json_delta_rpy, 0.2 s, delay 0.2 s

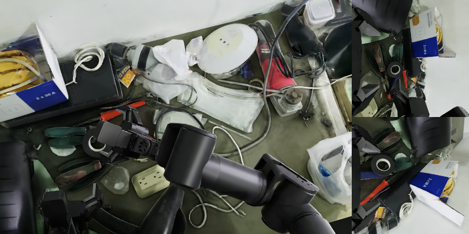R 476 113 112, 54 51 -67, 79 -58 19, 107. L 361 227 133, 80 -13 -59, -15 -99 0, 107. Camera 180 17 1199, 25 -7 -96, -26 -96 0

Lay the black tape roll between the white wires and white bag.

{"right": {"position": {"x": -3.3, "y": 5.8, "z": -7.1}, "rotation": {"roll": -3.2, "pitch": -2.4, "yaw": 0.6}}}
